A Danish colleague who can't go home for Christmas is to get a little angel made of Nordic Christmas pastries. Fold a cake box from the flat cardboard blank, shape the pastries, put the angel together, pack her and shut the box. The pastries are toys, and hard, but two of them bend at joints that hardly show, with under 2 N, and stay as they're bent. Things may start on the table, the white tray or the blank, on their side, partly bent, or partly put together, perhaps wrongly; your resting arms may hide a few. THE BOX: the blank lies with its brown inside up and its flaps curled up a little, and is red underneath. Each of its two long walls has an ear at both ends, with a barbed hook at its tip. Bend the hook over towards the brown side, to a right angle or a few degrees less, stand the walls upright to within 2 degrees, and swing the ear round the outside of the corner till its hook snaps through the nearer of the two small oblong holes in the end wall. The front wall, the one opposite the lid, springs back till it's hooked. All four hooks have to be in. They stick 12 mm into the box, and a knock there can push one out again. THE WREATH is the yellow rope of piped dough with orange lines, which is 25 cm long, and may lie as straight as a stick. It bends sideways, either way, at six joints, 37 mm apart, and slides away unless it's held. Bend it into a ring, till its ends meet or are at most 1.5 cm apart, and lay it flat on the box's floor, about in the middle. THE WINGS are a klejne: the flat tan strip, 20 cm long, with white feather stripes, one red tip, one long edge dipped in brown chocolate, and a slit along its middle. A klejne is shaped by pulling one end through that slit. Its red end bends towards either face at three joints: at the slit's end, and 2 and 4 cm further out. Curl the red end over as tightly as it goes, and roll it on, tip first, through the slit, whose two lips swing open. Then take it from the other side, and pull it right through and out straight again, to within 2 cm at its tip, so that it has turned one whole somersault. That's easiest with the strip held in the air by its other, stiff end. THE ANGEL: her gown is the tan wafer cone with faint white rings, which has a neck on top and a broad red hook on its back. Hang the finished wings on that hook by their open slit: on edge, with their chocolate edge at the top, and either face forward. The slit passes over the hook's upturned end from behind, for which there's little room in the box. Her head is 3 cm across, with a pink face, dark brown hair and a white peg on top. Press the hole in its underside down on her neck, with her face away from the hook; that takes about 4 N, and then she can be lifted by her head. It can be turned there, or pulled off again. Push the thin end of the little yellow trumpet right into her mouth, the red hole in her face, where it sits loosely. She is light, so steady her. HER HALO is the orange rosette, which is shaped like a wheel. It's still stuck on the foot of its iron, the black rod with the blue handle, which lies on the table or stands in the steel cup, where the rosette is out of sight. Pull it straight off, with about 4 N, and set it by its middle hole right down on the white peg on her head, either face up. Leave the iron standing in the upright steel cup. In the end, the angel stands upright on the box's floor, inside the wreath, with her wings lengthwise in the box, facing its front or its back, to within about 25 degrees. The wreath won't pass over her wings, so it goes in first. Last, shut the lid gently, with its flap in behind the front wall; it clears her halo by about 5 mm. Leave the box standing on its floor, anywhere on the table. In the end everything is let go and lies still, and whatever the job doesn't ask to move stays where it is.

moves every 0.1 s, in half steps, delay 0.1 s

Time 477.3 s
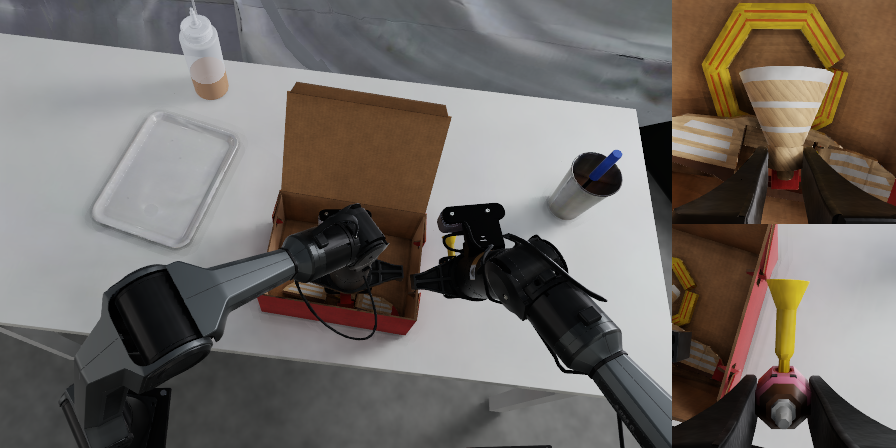C565 R552679316496595530599500513028 L514708318500600502600500502020

L498500496
hold
hold
hold
L500500500498500500523
L500500500498500500523
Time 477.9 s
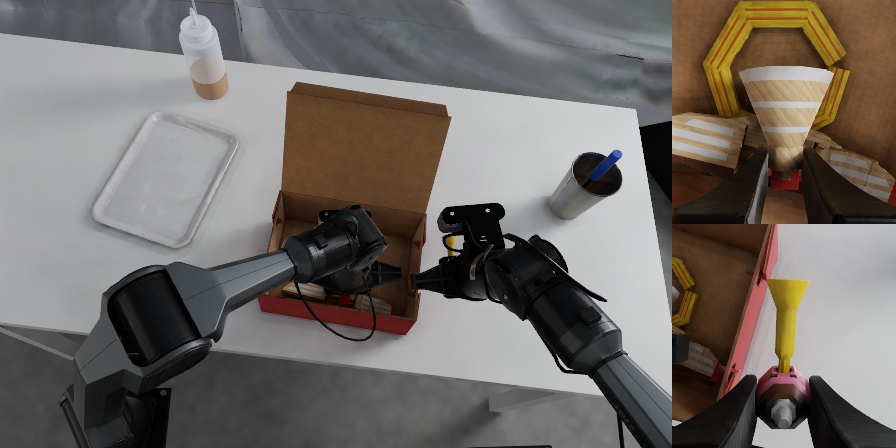C565 R552679316496595530599500513028 L514708318500600502600500501023

L500498500500500500514
hold
hold
hold
L502498502
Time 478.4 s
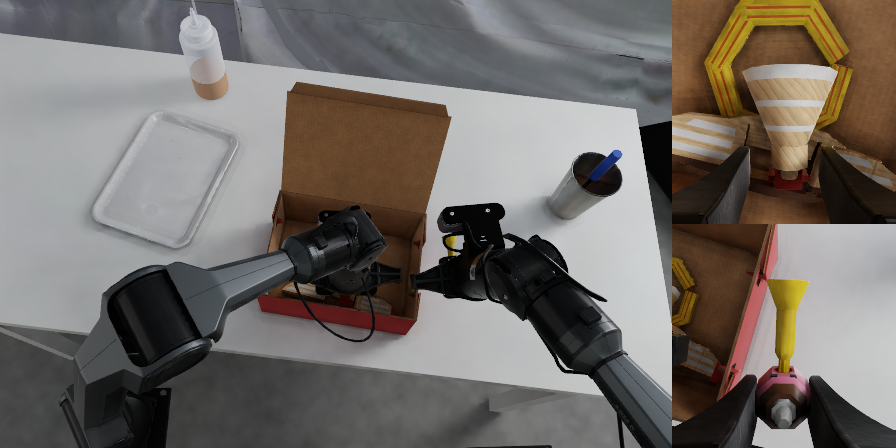C565 R552679316496595530599500513028 L513708318500600502600500500041

L502498502
L501488516504498498500
L503478532508498497500
L502476544512496499500
L500478548514496499500
L498484544512496499500
L497492538508494499500
L499494534508494499500
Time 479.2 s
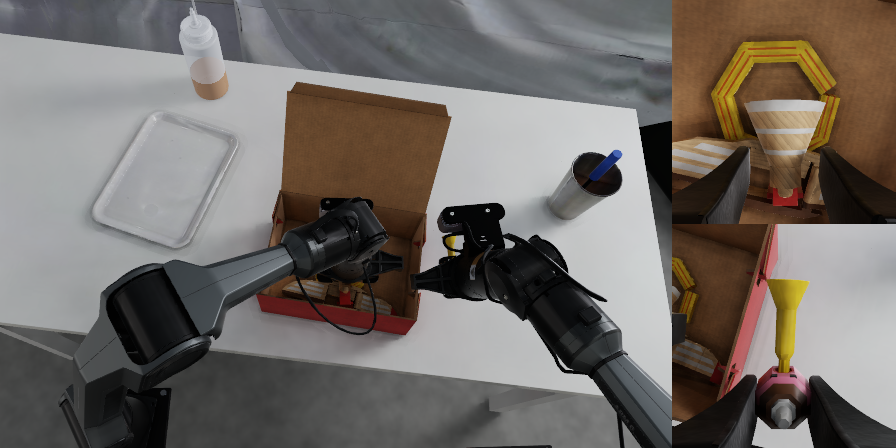C565 R552679316496595530599500513028 L514705324500600509600500500041

L499496532508494499500
L501496530508496499500
L501496530506496497500
L502500526504496498500
L502504520504496498500
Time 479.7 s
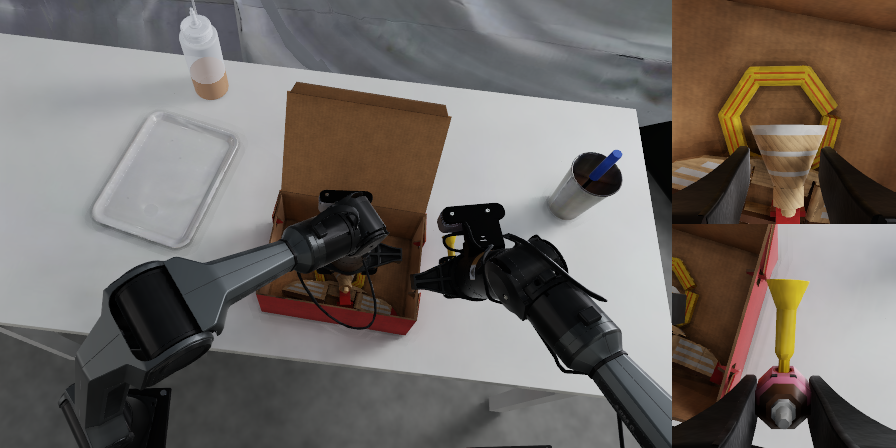C565 R552679316496595530599500513028 L513705327499599512600501500041

L503502516
L505500514
L503500512
L503500512
L503500512
L503500512
L503500512
L503500512
L503500510
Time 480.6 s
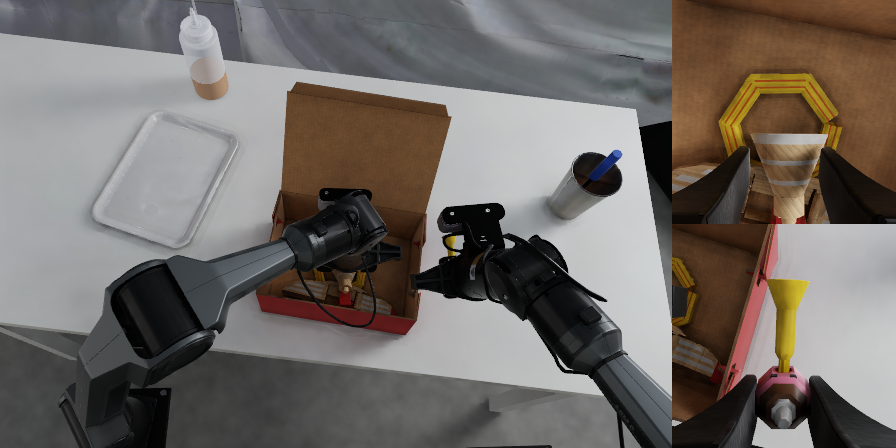C565 R552679316496595530599500513028 L513705329499599513600501501041

L503498508
L502498504
L502498504
L502498504
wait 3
L502502502
L502504504
L502506504
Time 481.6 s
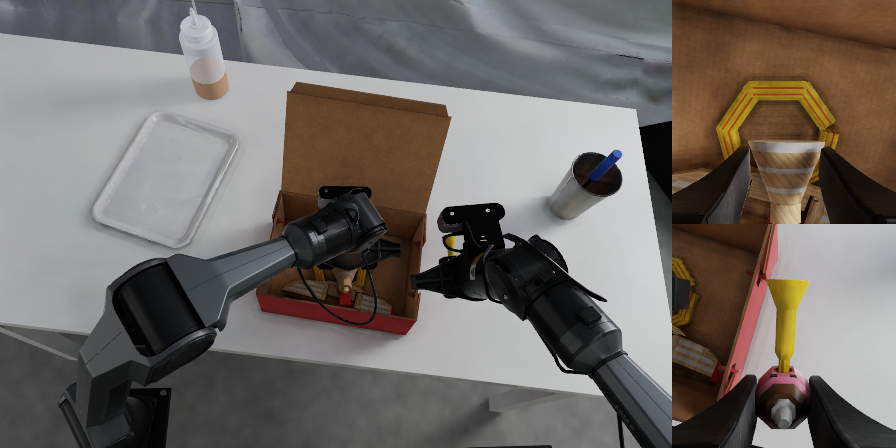C565 R552679316496595530599500513028 L513705330499599513600500502041

L503506506
L501506506
L501504508
L501504508
L501504508
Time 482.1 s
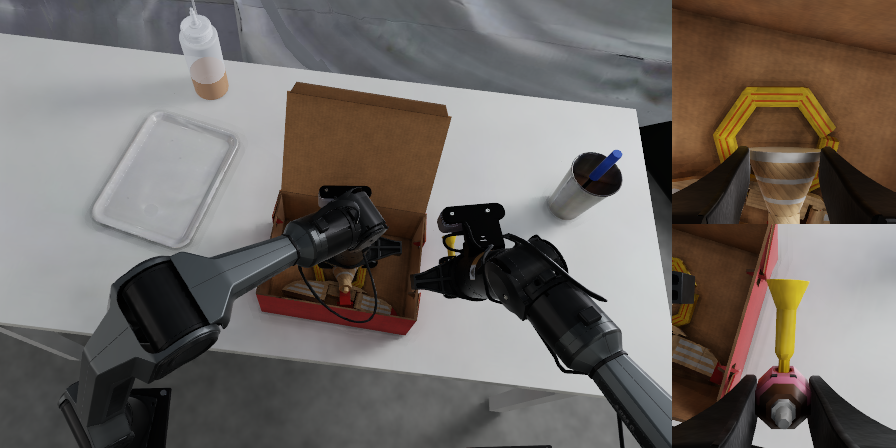C565 R552679316496595530599500513028 L514707331499599513600500503041

L501504508
L501504508502500500500
L501502508504502500500
L501504508506502499500
L501504510508502499500
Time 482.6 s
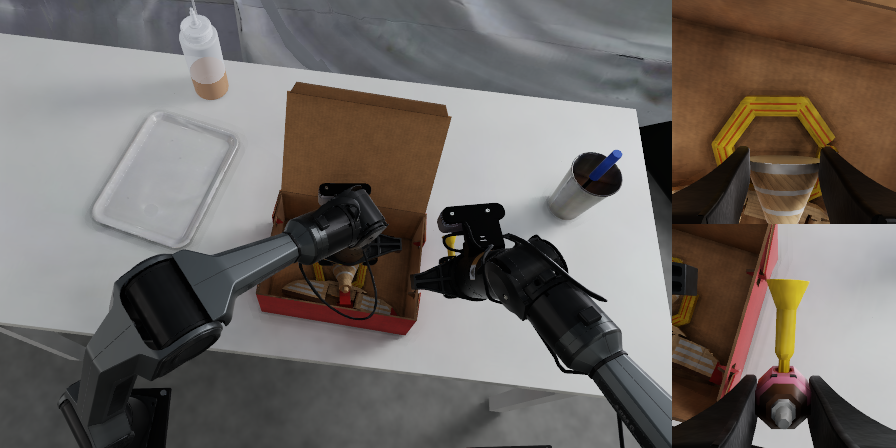C565 R552679316496595530599500513028 L514707333500599515600500503041

L499506508508500499500
L496506502
L496504496
L497502494
L499502494
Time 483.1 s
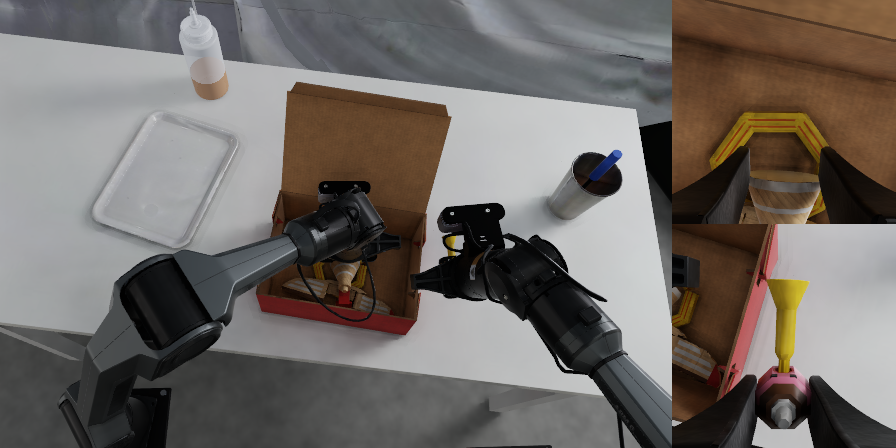C565 R552679316496595530599500513028 L514708335500598519600499503041

L499500494
L499500494
L499500494
L499500494
L499500494
L499500494
L499500494
L499500494
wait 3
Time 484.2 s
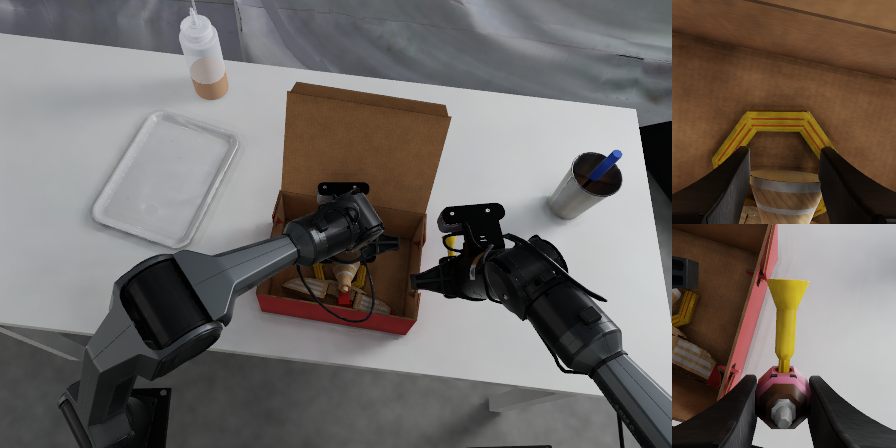C565 R552679316496595530599500513028 L513708334500598518600500503041

hold
L502498498500500500507
L504498500500500500507
L504498500500500500511
L504498502500500500507
L504498502500500500510
L506498501500500500507
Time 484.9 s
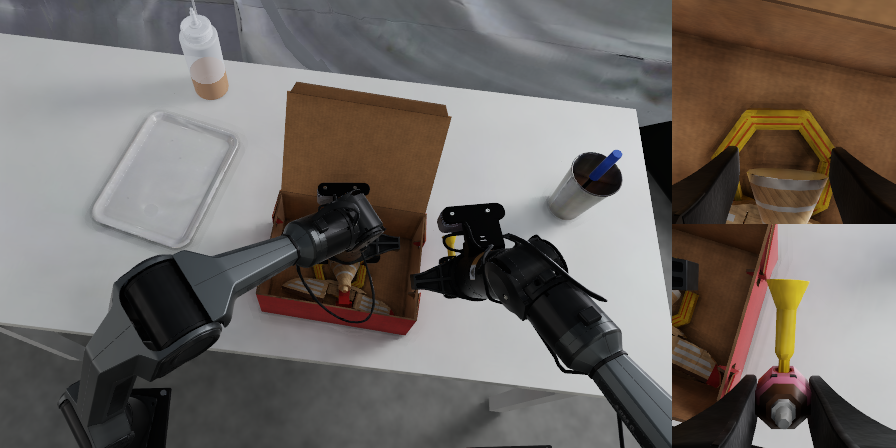C565 R552679316496595530599500513028 L513708334500598518600500503055

L504498498498502500500
L503498492496504500500
L501500488494506503500
L501498484492508501500
L502498482492508501500
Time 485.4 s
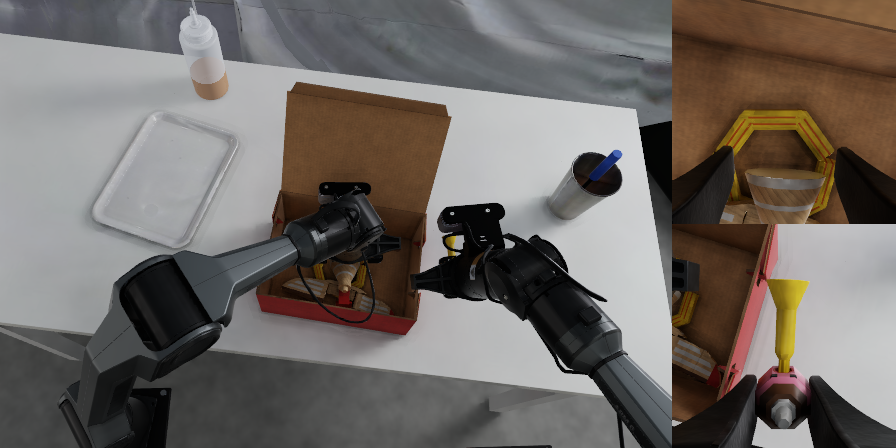C565 R552679316496595530599500513028 L514708334500598518600499502060

L502498480490508501500
L498498482492506501500
L499498486494504501500
L499498490
L499500492
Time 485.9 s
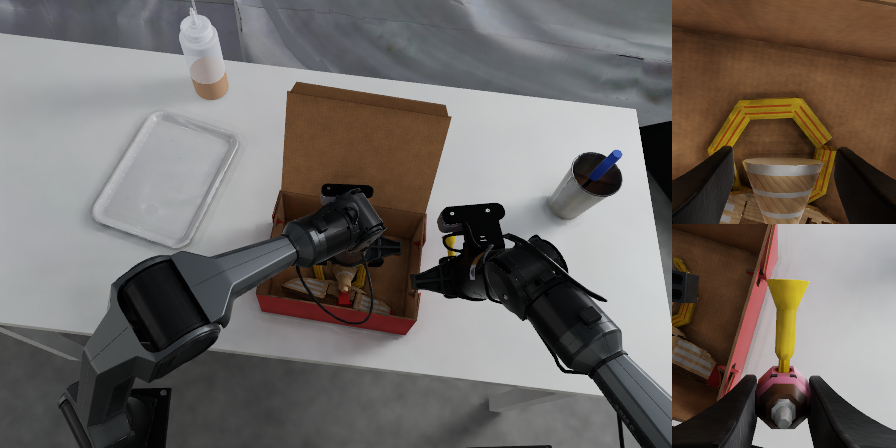C565 R552679316496595530599500513028 L514707332501599516600499498060

L499500492
L497500492
L497502492
L497502492
L499500492
L499500492
L499500492
L499500492
L499500492
L499500494
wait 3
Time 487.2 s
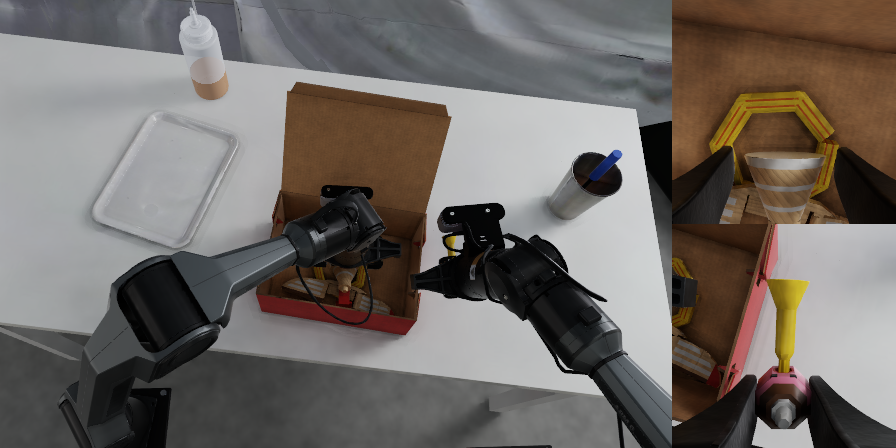C565 R552679316496595530599500513028 L514708331501599514600500498060

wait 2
L500500502500500500495
L500500500500500500495
L500500500500500500495
L500500500500500500495
L500500500500500500495
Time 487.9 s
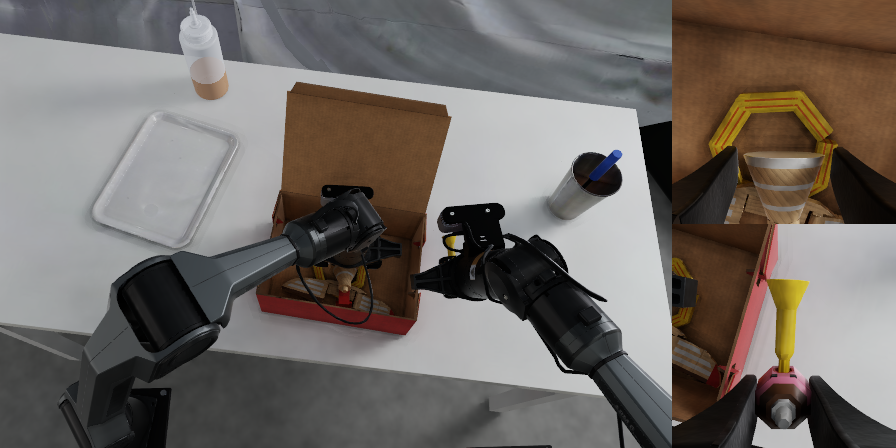C565 R552679316496595530599500513028 L514707331501599514600499497054

L500500500500500500495
L500500500500500500495
L500500500500500500495
L500500500500500500495
L500500500500500500495
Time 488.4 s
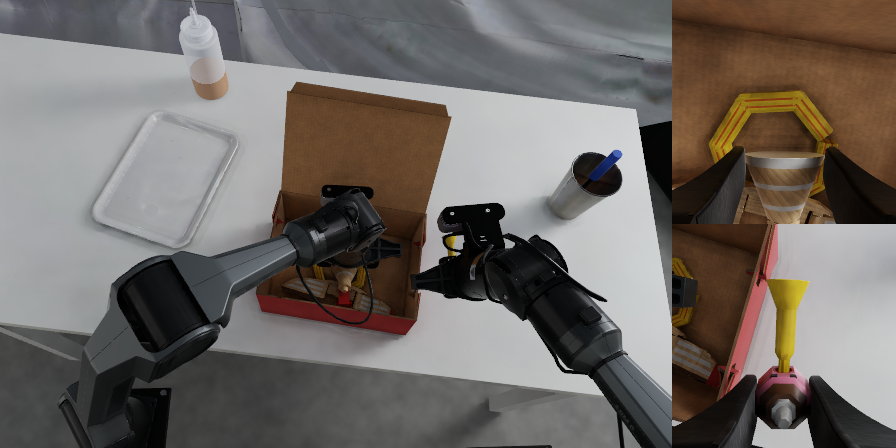C565 R552679316496595530599500513028 L514707331501599514600499497046

L500500500500500500495
L500500500500500500495
L500502500500500500495
L500500500500500500495
L500502500500500500495
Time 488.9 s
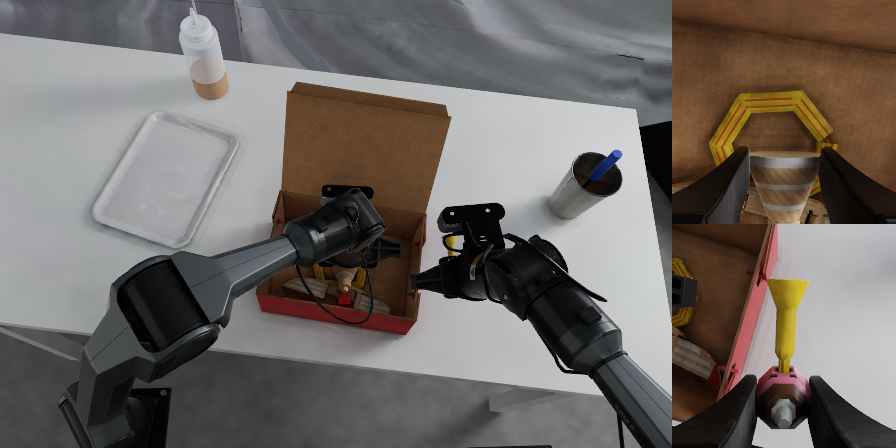C565 R552679316496595530599500513028 L514707331501599514600499497041

L500502500500500500509
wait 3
L500504500
L498506500
L498508500
L498508500
L498510502
L498510504
L499510506502500502500
L499512508
L499512510504498502500
L499514512
L499514514506500501500
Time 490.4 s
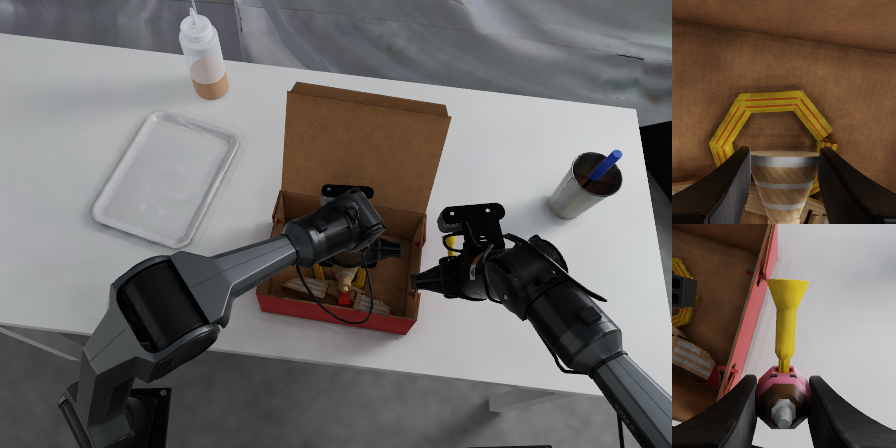C565 R552679316496595530599500513028 L514707331501599514600499497040

L499516516506500501500
L499516516506500501500
L497516514
L497516510
L497514508
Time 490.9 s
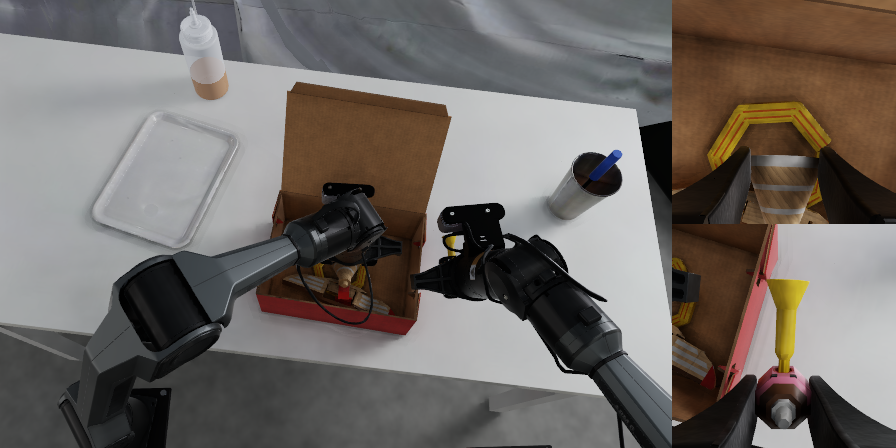C565 R552679316496595530599500513028 L514708333501599517600499496040

L497514508
L497514506
L497514506
L497514506
L497514506
L497514506
L498512504
L498510502
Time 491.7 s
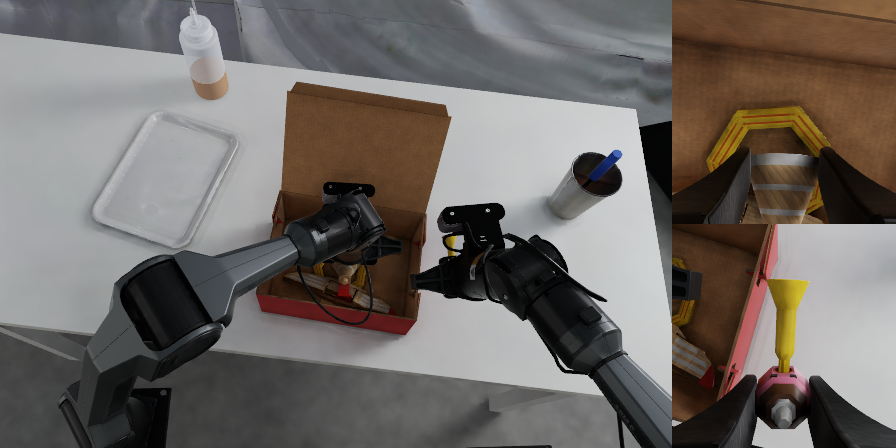C565 R552679316496595530599500513028 L514708334501598518600500496040

L498508498
L498508498
L498508496
L498508496
L496506496
L496506496
L498506496
L498506496
L498506496
L498508498500500500500
L498510500504500500500
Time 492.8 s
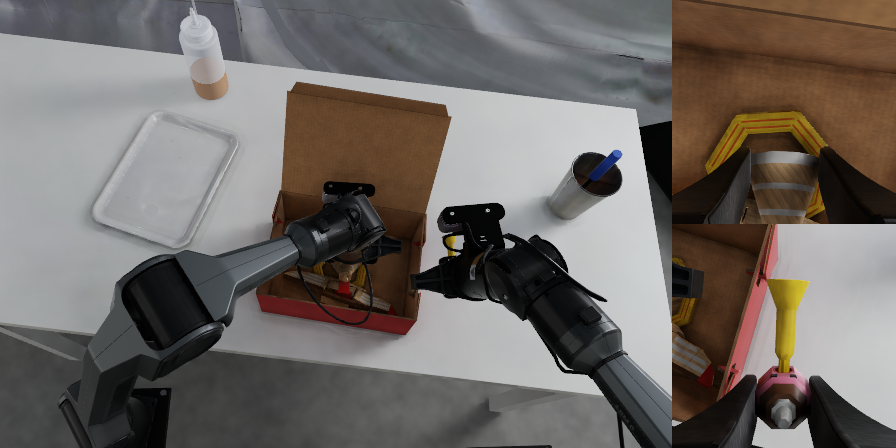C565 R552679316496595530599500513028 L515708334501598519600500496040

L498510504506502499500
L496510504
L496508500504504502500
L498506500
L498506498
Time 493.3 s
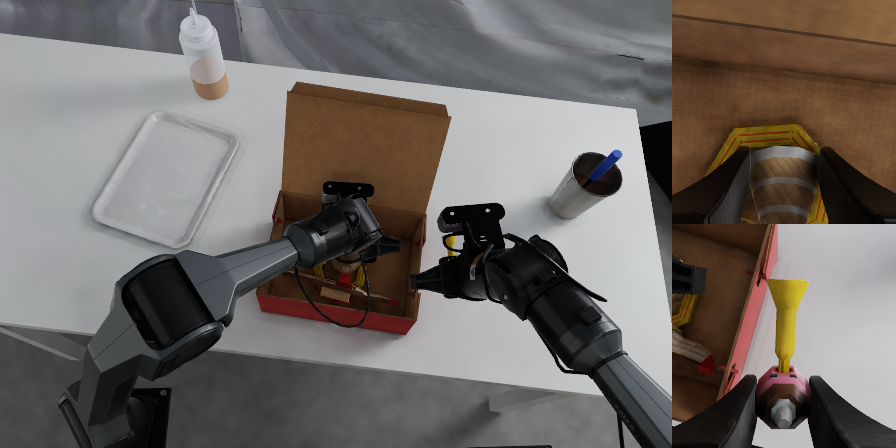C565 R552679316496595530599500513028 L515710336503597523600498495040

L498502496
L498502496
L498502496
L498502496
L497502494
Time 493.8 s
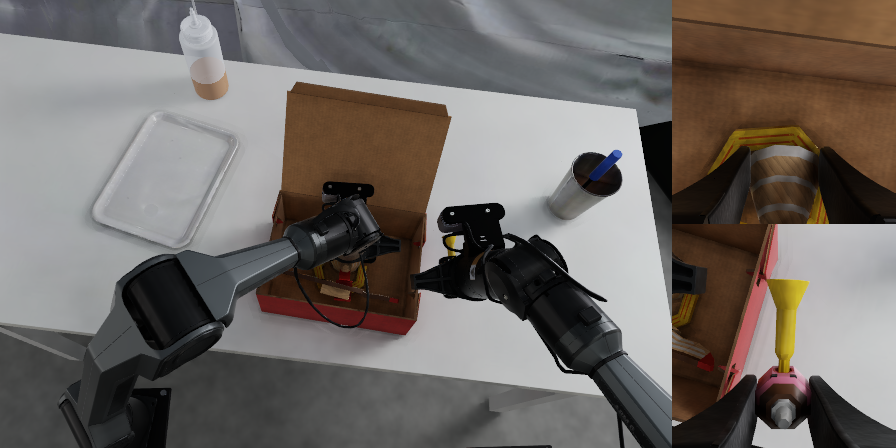C565 R552679316496595530599500513028 L515710337503597523600498495040

L498502496
L498502496
L498502496
L498500496
L498500496
L498500496
L498500496
L498502498
L498504502502502502500
L496504498
L493506495498500502500
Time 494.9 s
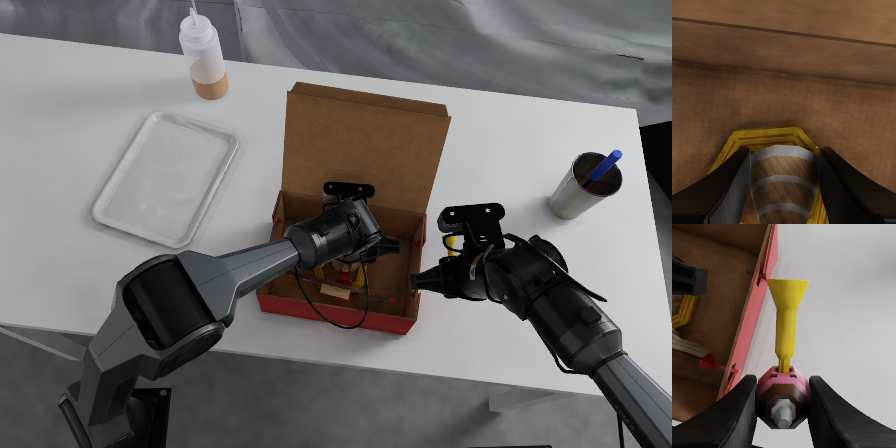C565 R552679316496595530599500513028 L515710337502597524600499494040

L493504493
L495502492
L495500490
L495500488496500498500
L497498488
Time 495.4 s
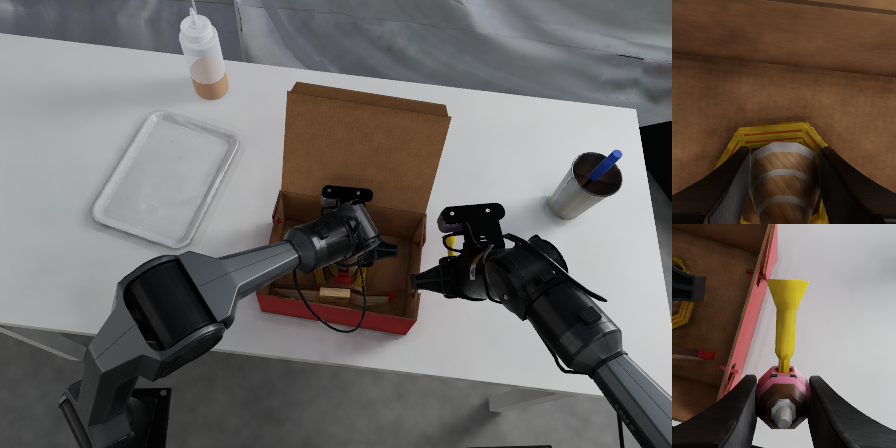C565 R552679316496595530599500513028 L513712335501597523600501494040

L499494490
L501490490498502496500
L503488492
L505486492498502496500
L505486492
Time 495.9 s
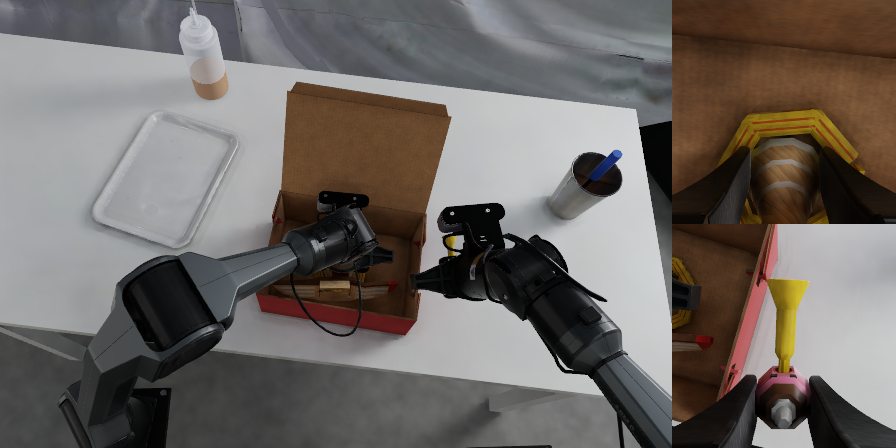C565 R552679316496595530599500513028 L511714333499598520600502494040

L503484492497502494500
L503486490497502494500
L503484492
L506484497
L506484499
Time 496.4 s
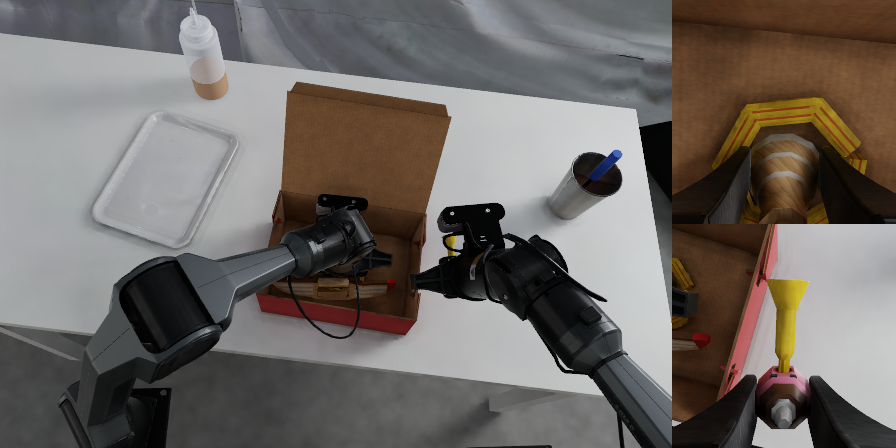C565 R552679316496595530599500513028 L511714331499598518600502493040

L506484501
L506484499
L506484499
L506484501
L506484501
L506484499
L506484499
L506484501
L506484501
L506484499
L506486501502500496507
L506488501
L506488501502500496514
L506490499
L506490501502502496496
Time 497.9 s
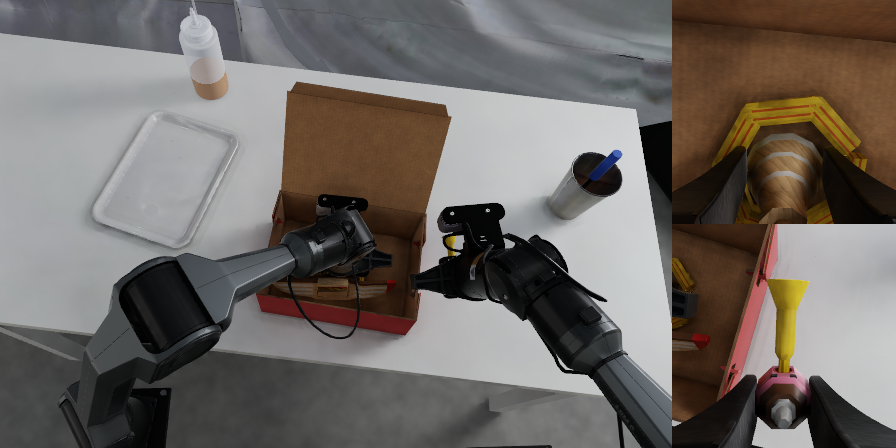C565 R552679316496595530599500513028 L511714331499598518600502493052

L506490501502500496491
L506488503501500494495
L506488503
L506488503
L506488503
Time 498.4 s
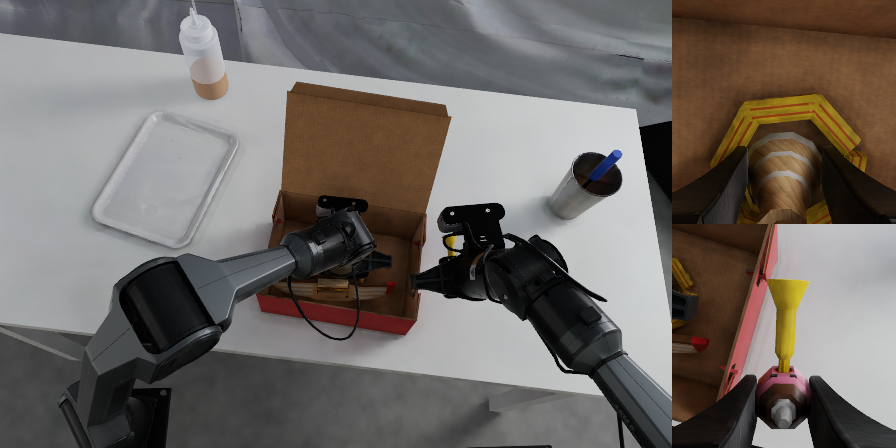C565 R552679316496595530599500513028 L511715331499598518600502492043

L506488503
L506488503
L506486503
L506488503
L506488503
L506488503
L506488503
L507486505500500496500
L507482505498500496500
L507480505496500496500
L505480506494500499500
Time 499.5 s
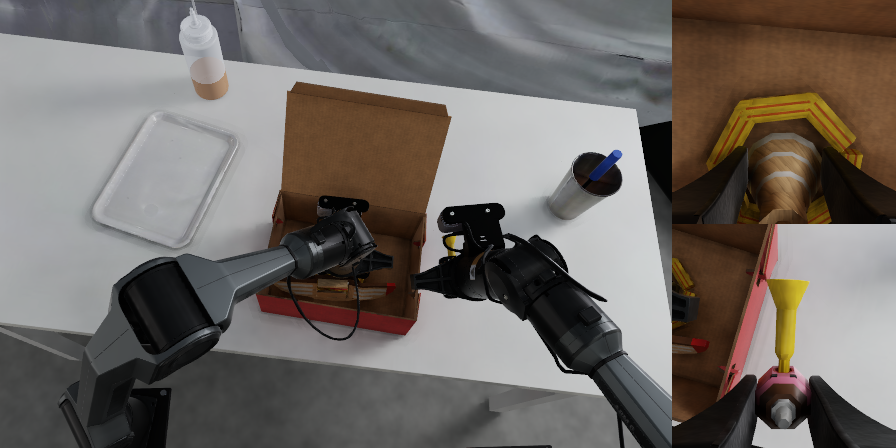C565 R552679316496595530599500513028 L512714331501598517600500491043

L501482508494498499500
L499484508494498501500
L497488508
L497492506
L497496506
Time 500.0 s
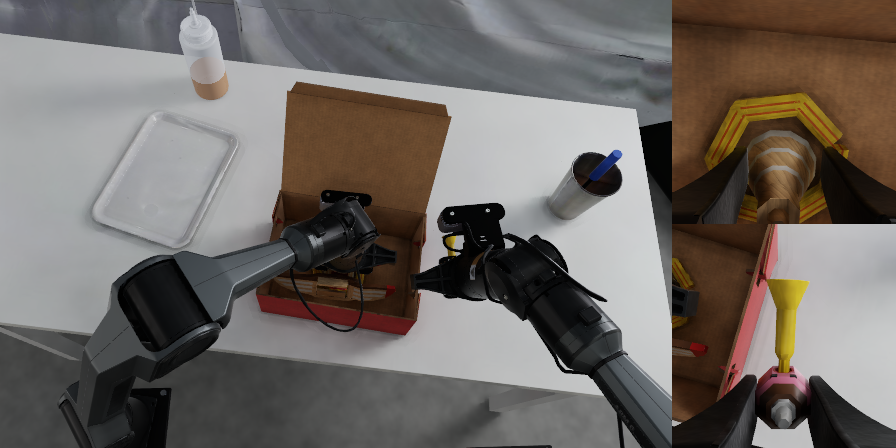C565 R552679316496595530599500513028 L513712331502599515600500491043

L499496506
L499496506
L499496506
L499494506
L499494506
L499496506
L498498504
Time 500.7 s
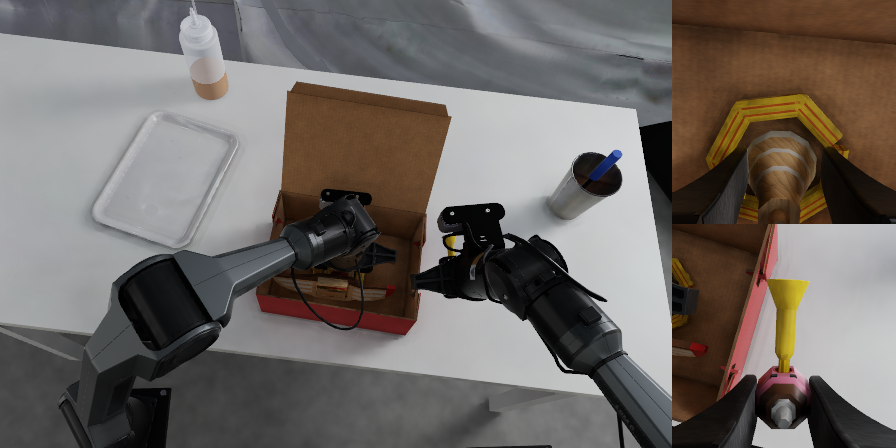C565 R552679316496595530599500513028 L513711331501599514600500492043

L498498504
L498498504
L498498504
L498498504
L498498504
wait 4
L500476500500500498509
L500452500500500498509
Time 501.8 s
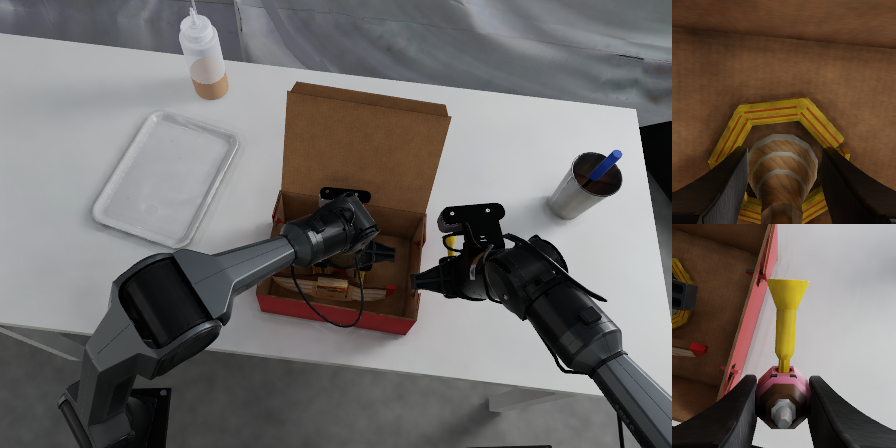C565 R552679316496595530599500513028 L513711332501599514600500492047

L498434502502500498512
L498422502504500498508
L497424494502500498509
L495430488502502498506
L491450467500502498500
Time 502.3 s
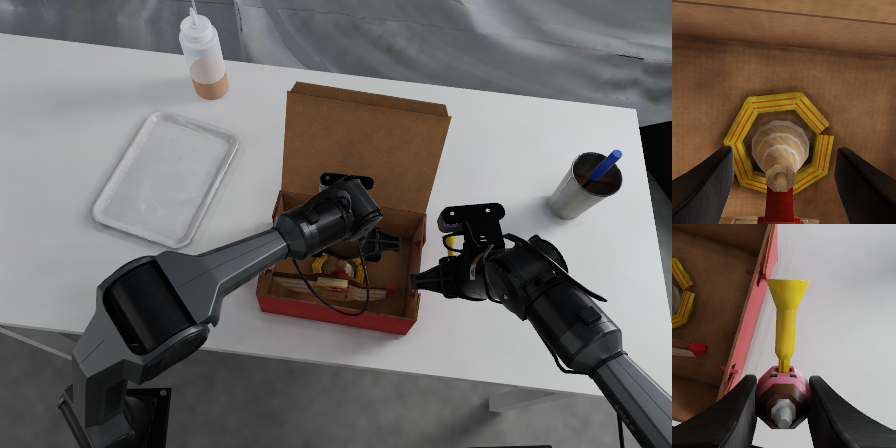C565 R552679316496595530599500513028 L512698332502599514600499492063

L487466449498502500500
L488482437
L488494435494502503500
L491500443
L495500462
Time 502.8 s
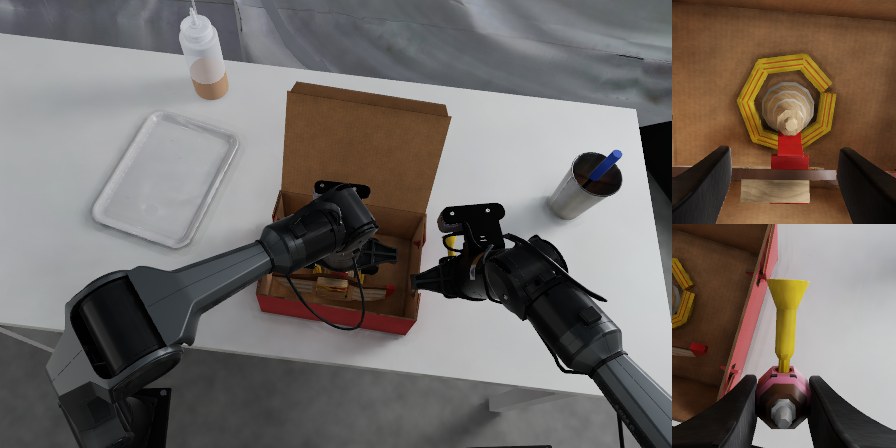C565 R552679316496595530599500513028 L510694324502599513600500491063

L495498468
L496498472
L498498472
L498498472498500498500
L498498474
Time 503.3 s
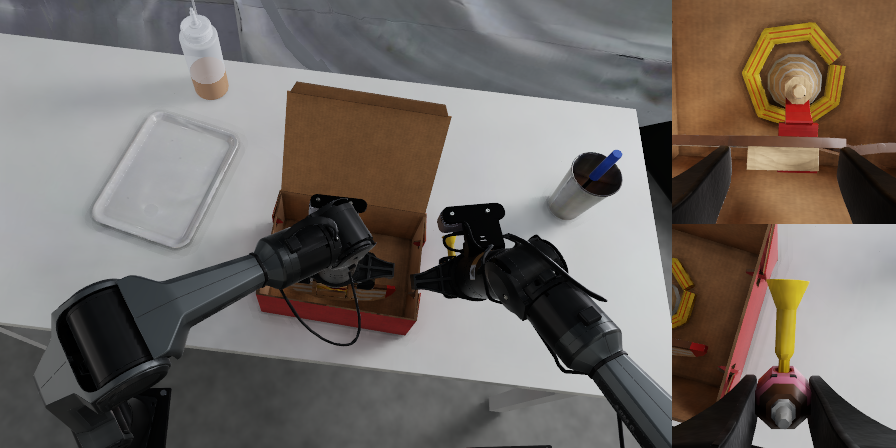C565 R552679316496595530599500513028 L509694318500599511600501491063

L498498474
L498498474
L500498480
L503498488
L503498492
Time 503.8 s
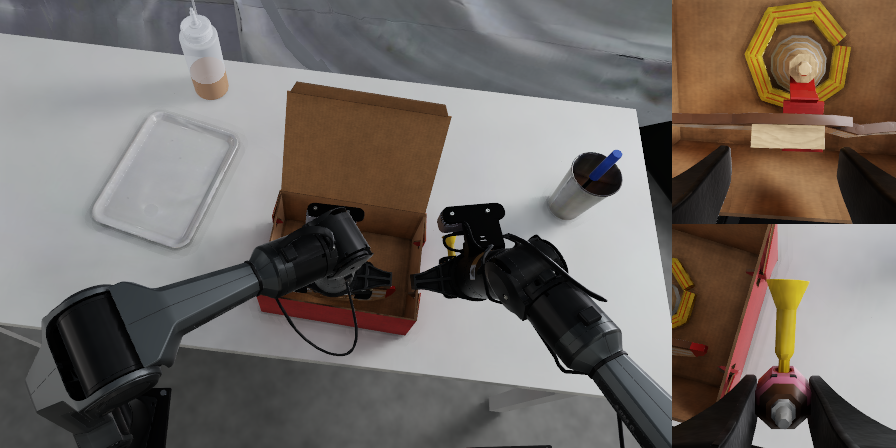C565 R552679316496595530599500513028 L508694315500600510600501491063

L503498494
L503498494
L503498494
L503498494
L503498494
L503498494
L503498494
L504498496
L504498498
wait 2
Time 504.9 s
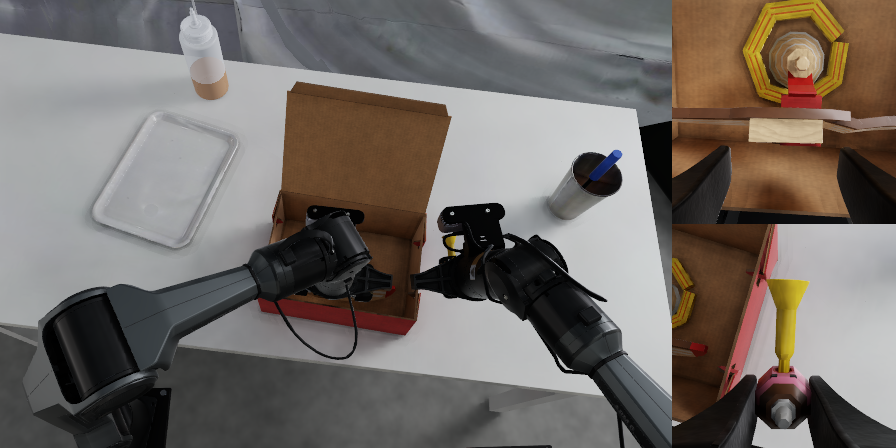C565 R552679316496595530599500513028 L508694314501599510600500491063

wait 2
L500514500
L502528502
L502538502500502500500
L502542504
L500534502
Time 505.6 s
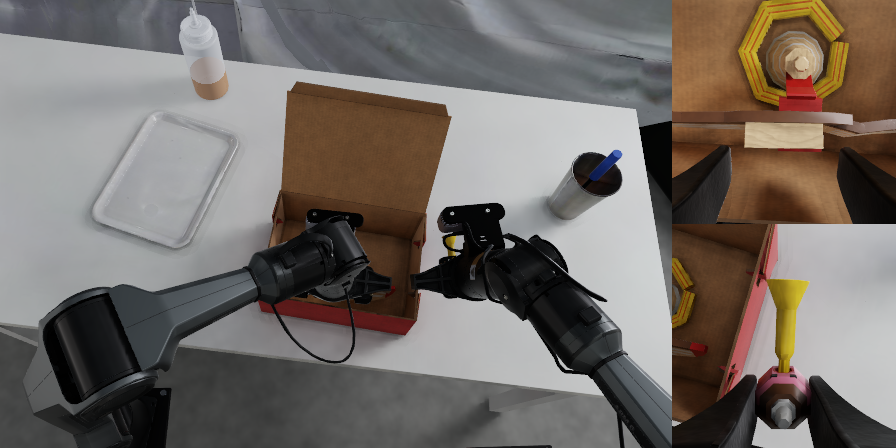C565 R552679316496595530599500513028 L508697314502599511600499491063

L500526504498502502495
L503520506498502502495
L503516508498502502493
L503514510498502502495
L505508512500502502495
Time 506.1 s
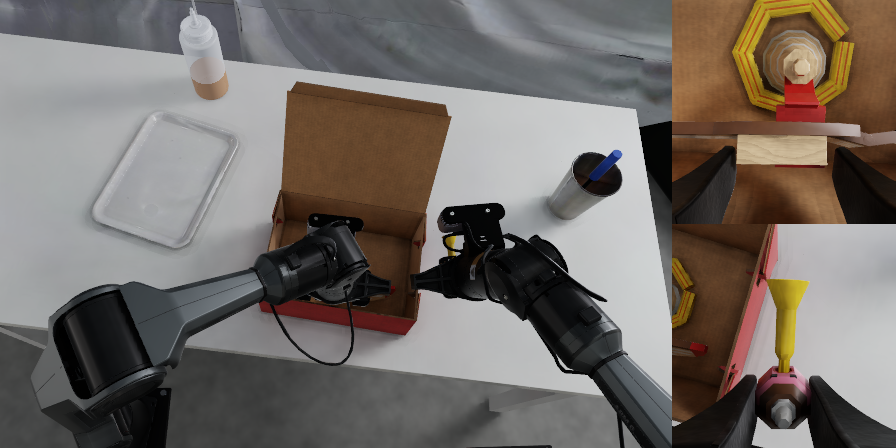C565 R552679316496595530599500513028 L509701314502599510600499490055

L507506513
L509502515
L507502515
L507502515
L507502515
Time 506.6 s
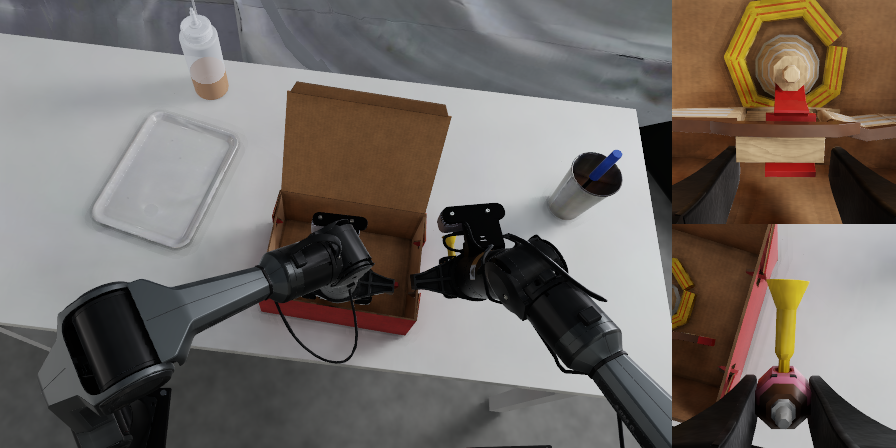C565 R552679316496595530599500513028 L510701315502599510599499490053

L505502516
L505504516
L501504512
L499504510
L495502508
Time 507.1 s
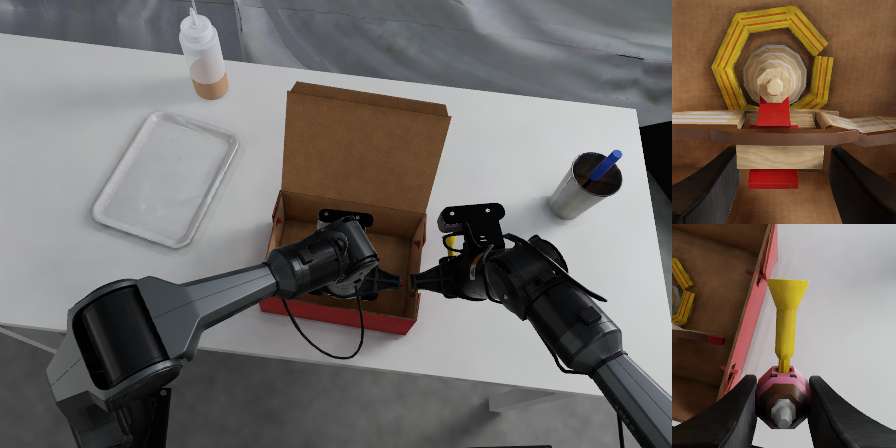C565 R552679316496595530599500513028 L512701317503599511599498490053

L495502508
L495502508
L495504507
L493504507
L493504507
L493504507
L493504507
L493504507
L495504507
L496502504
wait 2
